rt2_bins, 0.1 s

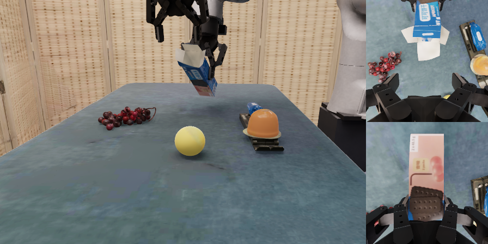R 464 -208 121, 8 22 -97, -96 28 -2, 47. L 515 -54 223, -4 -17 -98, -95 30 -2, 84. Camera 447 668 241, 8 -95 -29, -100 -8 -1

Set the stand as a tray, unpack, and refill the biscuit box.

0 126 125 128 138 125 127 164 125 146 130 128 128 128 1
